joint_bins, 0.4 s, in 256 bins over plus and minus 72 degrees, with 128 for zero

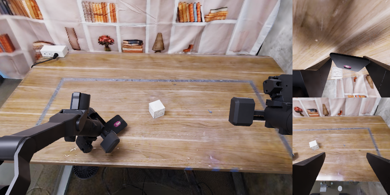R joints 0 69 73 -43 0 1, 350 -251 291, 78 0 -63, -1 -100 -2, 86. L joints -1 107 63 -18 22 -139, 422 177 46, 44 -39 -81, 72 69 6, 60. Camera 50 28 644, 68 1 -73, 2 -100 0

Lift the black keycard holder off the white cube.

128 128 128 128 128 128 255 129 126 125 128 128 114 59
